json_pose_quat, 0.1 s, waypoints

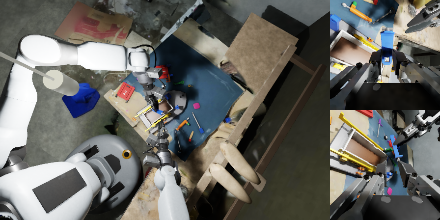R 479 14 189, 43 71 -56, 64 20 75, 24. L 502 85 171, -21 -68 -70, -76 -34 55, 20. Camera 463 -40 1087, 8 11 -99, 81 -59 0
{"right": {"position": [0.479, 0.014, 0.189], "rotation": [0.019, 0.421, 0.775, 0.470], "gripper": 0.024}, "left": {"position": [0.502, 0.085, 0.171], "rotation": [0.379, 0.815, -0.431, 0.074], "gripper": 0.020}}

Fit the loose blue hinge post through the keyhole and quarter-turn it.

{"right": {"position": [0.483, 0.022, 0.191], "rotation": [0.039, 0.381, 0.796, 0.469], "gripper": 0.023}, "left": {"position": [0.503, 0.085, 0.173], "rotation": [0.375, 0.816, -0.433, 0.074], "gripper": 0.000}}
